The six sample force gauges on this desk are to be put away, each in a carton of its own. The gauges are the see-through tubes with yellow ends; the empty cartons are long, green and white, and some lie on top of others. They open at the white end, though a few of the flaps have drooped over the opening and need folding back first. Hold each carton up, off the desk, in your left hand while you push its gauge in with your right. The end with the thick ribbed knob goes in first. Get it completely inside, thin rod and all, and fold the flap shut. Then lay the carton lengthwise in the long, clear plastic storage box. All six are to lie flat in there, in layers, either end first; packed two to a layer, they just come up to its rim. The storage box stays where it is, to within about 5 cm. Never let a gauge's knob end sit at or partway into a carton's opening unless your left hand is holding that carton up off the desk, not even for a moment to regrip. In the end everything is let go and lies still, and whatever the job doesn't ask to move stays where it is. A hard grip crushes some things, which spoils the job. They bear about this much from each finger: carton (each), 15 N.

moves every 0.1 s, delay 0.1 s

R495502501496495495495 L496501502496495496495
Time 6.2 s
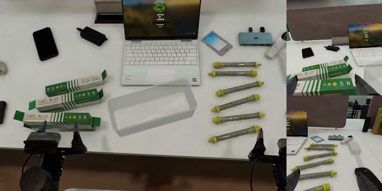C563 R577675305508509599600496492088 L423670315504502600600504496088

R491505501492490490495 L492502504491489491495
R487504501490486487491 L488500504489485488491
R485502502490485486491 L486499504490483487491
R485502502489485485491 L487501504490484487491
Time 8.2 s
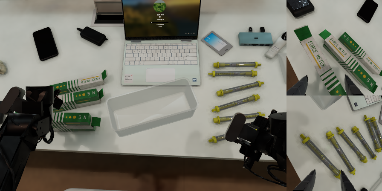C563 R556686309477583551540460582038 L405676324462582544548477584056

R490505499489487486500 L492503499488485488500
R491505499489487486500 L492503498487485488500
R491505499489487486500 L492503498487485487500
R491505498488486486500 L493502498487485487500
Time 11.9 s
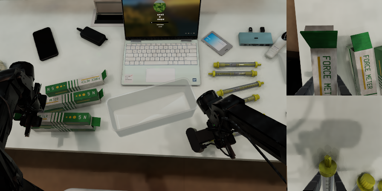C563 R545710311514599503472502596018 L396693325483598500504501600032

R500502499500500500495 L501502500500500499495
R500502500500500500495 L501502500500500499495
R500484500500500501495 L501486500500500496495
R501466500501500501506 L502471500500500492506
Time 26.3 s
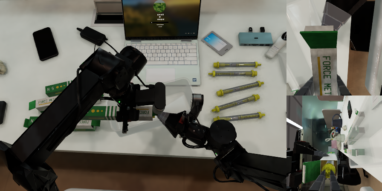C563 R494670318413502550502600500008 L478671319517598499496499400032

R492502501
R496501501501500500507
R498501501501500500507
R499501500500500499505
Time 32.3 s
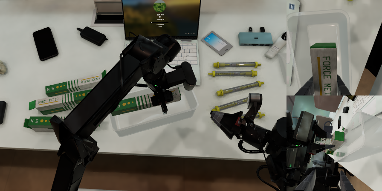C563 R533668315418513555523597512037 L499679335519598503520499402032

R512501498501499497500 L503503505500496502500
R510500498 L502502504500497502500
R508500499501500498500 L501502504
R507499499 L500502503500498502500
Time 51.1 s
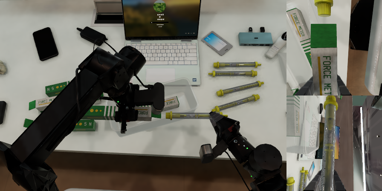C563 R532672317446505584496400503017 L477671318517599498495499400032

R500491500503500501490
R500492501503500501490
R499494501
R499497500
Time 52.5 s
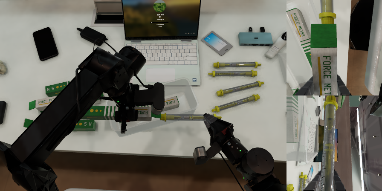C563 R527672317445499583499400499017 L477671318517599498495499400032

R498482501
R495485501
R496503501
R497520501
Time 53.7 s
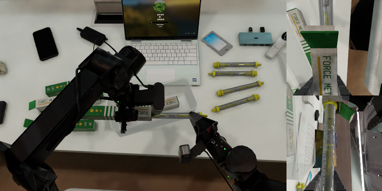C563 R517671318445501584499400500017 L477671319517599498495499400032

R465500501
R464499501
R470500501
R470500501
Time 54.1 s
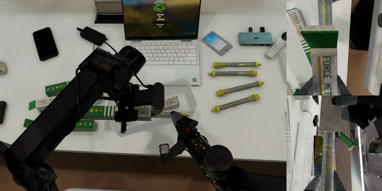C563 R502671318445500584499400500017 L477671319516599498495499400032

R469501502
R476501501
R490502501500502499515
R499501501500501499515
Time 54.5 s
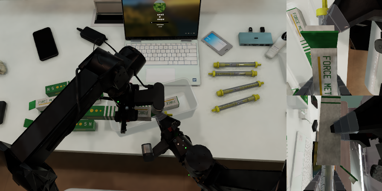C563 R493671319446500584500400499020 L477671318516599498495499400032

R501502501500501499512
hold
hold
hold
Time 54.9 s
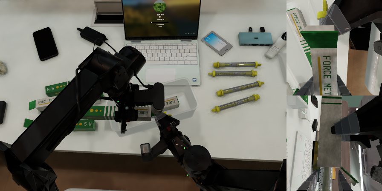C563 R493671319446500584499400499031 L477671318516599498495499400032

hold
R508503498500496499500
R515504497500492499500
R512502497500493500500
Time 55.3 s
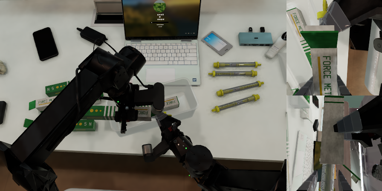C563 R495672318444501583498400500031 L477671318516599498495499400032

R507498494500488501500
R507499492500483500500
R505499493500486500500
R502501492499486500500
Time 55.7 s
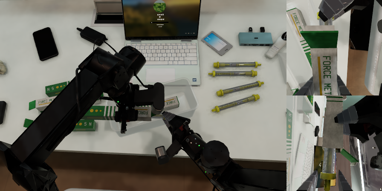C563 R499672317432500573498400499031 L477671318516599498495499400032

R503501492499486499500
R505502493499486499500
R504503492499486499500
R504503491499486499500
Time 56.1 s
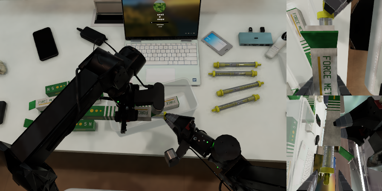C563 R501671316422500563498400498031 L477671318516599498495499400032

R505502491499486499500
R503502493499490499500
R501503495499494499500
R500502497
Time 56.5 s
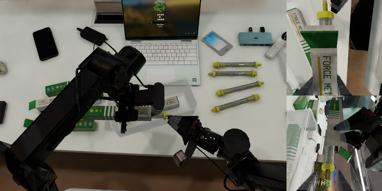C563 R502671314414501552498400498031 L477671318517599498495499400032

R500502498
R500502499
R500502499
hold
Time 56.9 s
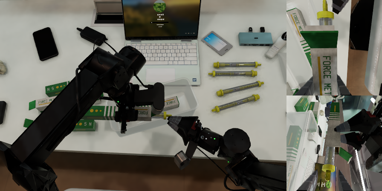C563 R502672313414501551498400499031 L477671318517599498495499400032

hold
hold
R501500507
R502499515
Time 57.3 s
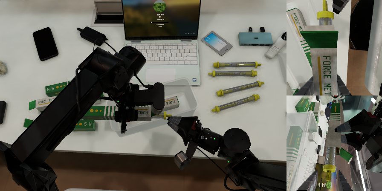C563 R502672313414502550498400499031 L477671318517599498495499400032

R501499513500500500474
R500501505500500500474
R499501500499500500486
hold
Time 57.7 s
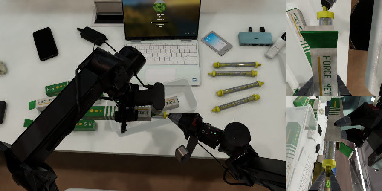C563 R503671317414501551498400499008 L477671318517599498495499400032

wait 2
R496498501
R494494502
R488495502
R484496502
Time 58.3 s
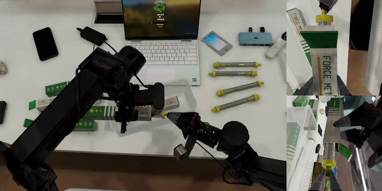C563 R501670318414502551497400499008 L477671318517599498495499400032

R481499501
R482499501
R485500501
R488501501
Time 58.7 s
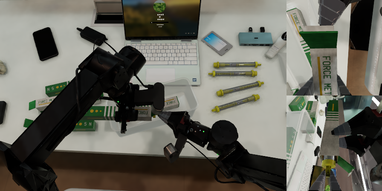C563 R495670318414502551497400500007 L477671318517599498495499400032

R490502501
R491503501
R495503500501500500507
R498502500500500500507
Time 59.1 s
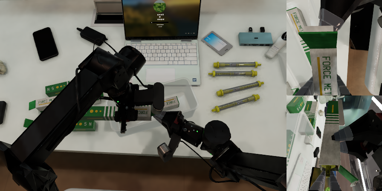C563 R491671318414501551498400499008 L477671319516599498495499400032

R500502500500500500505
hold
hold
hold
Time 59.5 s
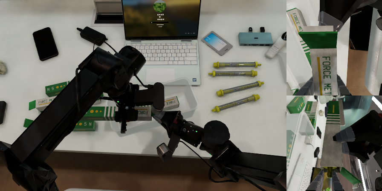C563 R491671318414502551498400499013 L477671318517599498495499400032

R511500499
R523499500
R518499500500499500486
R506498499500499500486
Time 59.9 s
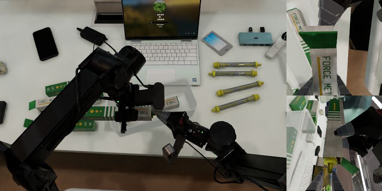C563 R496671318414502551498400499010 L477671318517599498495499400032

R500500498500499500494
R500499499500500500494
R500499499500500500494
R493499499
R486499500
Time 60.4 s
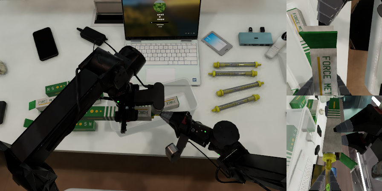C563 R496671318414502551498400499007 L477671318517599498495499400032

R481499501
R482501501
R487501501
R492501501
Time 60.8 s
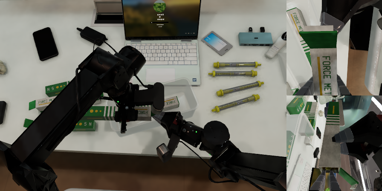C563 R490671318414501551498400499007 L477671319516599498495499400032

R506497501
R518494501
R526485500
R527478499
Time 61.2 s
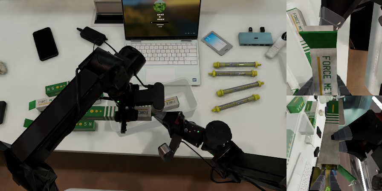C563 R493670318414503551497400500007 L477671319517599498495499400032

R517470499
R506462500503499502494 L498501499
R493465501504499503494 L496502500
R485470502505499504494 L496502500
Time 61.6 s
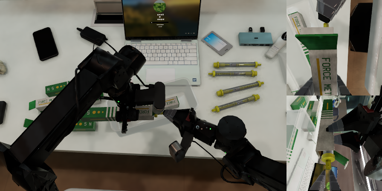C563 R499664317414507551494400504005 L478670318518598498495499400032

R483483502505500504500 L498502499
R484502501 L502500499
R494510502 L502499499
R500500500500500500500 L500500500500500500500
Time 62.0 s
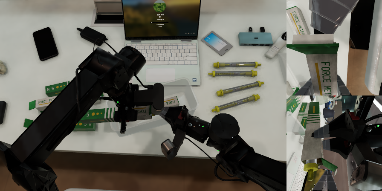C563 R493661317413503550497400500000 L476671319515599498495499400032

R500500500
hold
hold
R499498501
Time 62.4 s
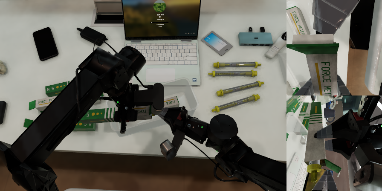C563 R493662317413504550496400501000 L476671318515599498495499400032

R499498501
R499498500
R500498500
hold
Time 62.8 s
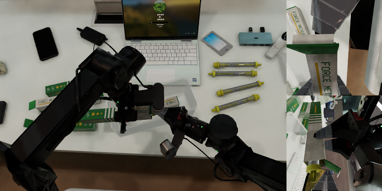C563 R493661318413503550496400500000 L476671318515599498495499400032

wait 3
R504506501501501501500
R509514502
R508517502
R505512501
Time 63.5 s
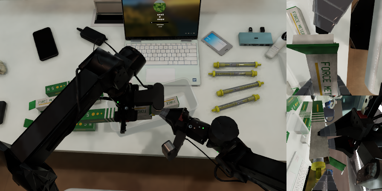C563 R494664318414502550497400499000 L476671319515599498495499400032

R502510500
R502513500
R501515500
R501517500
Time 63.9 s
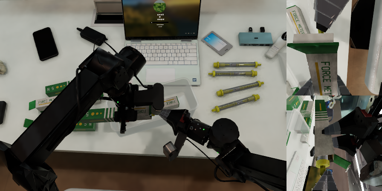C563 R495666318414499550499400497000 L476671319515599498495499400032

R502514500
R502511500497501499500
R507506498
R513504497
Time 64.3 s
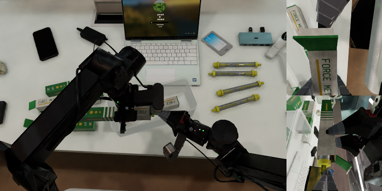C563 R495668318414499550499400497000 L476671319515599498495499400032

R511503498
R509505497
R509506495
R510505495
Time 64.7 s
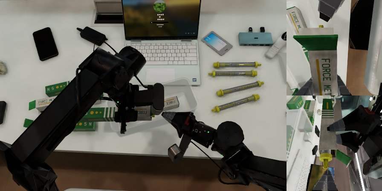C563 R499669317414500551499400498000 L477671318516599498495498400032

R507503496
R504503496500500500532
R502504494500500500532
R501505493500500500523
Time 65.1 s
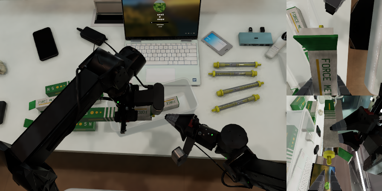C563 R501670315414501551499400498027 L477671318516599498495499400032

R501505493499501499505
R501504497
R501503499
R501504500
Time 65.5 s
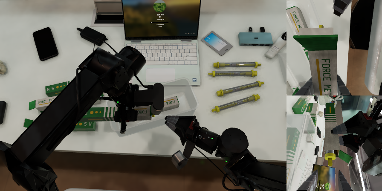C563 R500670313414500550499400498031 L476671318515599498495499400032

R501504500
R502504500
R502504500
R501503500
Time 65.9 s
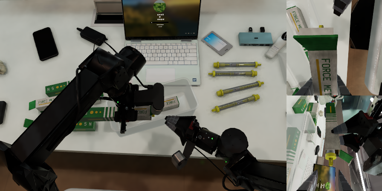C563 R500671313414501551498400499031 L476671319515599498495499400032

hold
hold
hold
hold
